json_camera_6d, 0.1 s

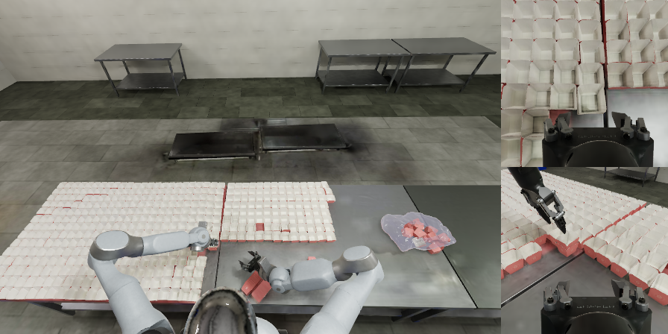R -35 493 1189, -56 -1 83, 72 -51 47, 67. L -234 448 1258, 2 41 91, 100 0 -3, 68. Camera 1322, -2 -70 -72
{"right": {"position": [-0.035, 0.493, 1.189], "rotation": [-0.420, -0.859, -0.292, 0.718, -0.511, 0.473], "gripper": 0.067}, "left": {"position": [-0.234, 0.448, 1.258], "rotation": [0.011, -0.911, 0.412, 1.000, 0.000, -0.026], "gripper": 0.068}}

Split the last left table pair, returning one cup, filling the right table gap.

{"right": {"position": [-0.035, 0.492, 1.189], "rotation": [-0.419, -0.860, -0.292, 0.718, -0.511, 0.473], "gripper": 0.068}, "left": {"position": [-0.234, 0.450, 1.264], "rotation": [0.010, -0.911, 0.412, 1.000, -0.001, -0.026], "gripper": 0.068}}
